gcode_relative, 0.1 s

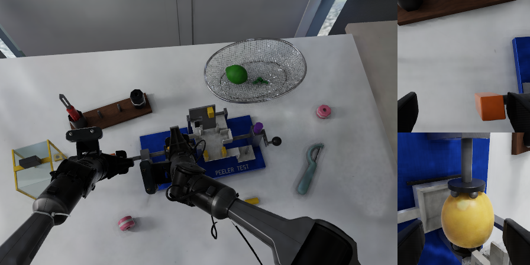R 378 37 103, 56 8 -82, 81 14 57, 72. L 376 225 100, 47 3 -88, 5 -100 -1, 84. Camera 84 9 893, 41 -3 -91, -7 -100 0

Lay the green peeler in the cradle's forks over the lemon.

T1 G91 G1 X-7.4 Y-12.7 Z8.8 A1.6 B-0.9 C-3.9 S72.4
T2 G91 G1 X-5.8 Y-2.4 Z13.0 A-0.4 B-0.1 C-0.2 S81.7
